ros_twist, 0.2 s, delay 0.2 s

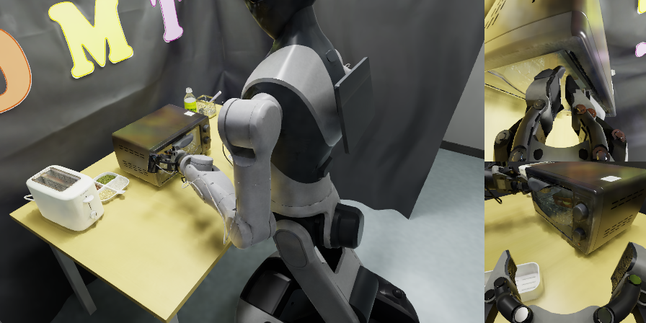R 366 -275 170, 62 78 0, 78 -62 0, 120. L 478 71 158, 93 -30 -21, 7 -43 90, 0. Camera -331 814 872, 43 -69 -58, -85 -52 0

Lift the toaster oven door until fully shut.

right_twist: {linear: {x: 0.000, y: 0.000, z: 0.000}, angular: {x: 0.00, y: 0.00, z: 0.00}}
right_gripper: {position: 0.120}
left_twist: {linear: {x: -0.105, y: 0.016, z: 0.008}, angular: {x: 0.02, y: 0.03, z: 0.00}}
left_gripper: {position: 0.026}
